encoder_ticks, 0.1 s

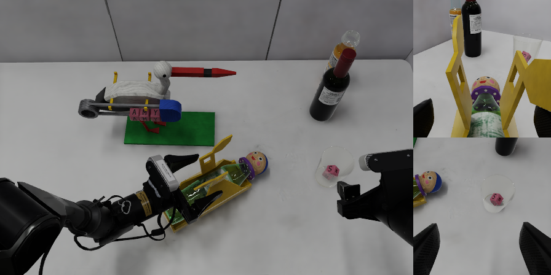R joints 10 49 -43 -3 50 1, 233 -277 255, 64 10 -77, 15 -99 0, 69. L joints -36 113 -32 25 -66 -4, 300 -7 123, 51 -83 -22, -85 -52 0, 87. Camera -1 -13 879, 46 0 -89, 0 -100 0
2165,2610,1564,2010,2612,2060,69,1642,3338,1679,2334,1302,1998,87

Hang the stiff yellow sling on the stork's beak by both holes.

2165,2610,1564,2010,2612,2060,70,1621,3355,1650,2306,1326,1995,88
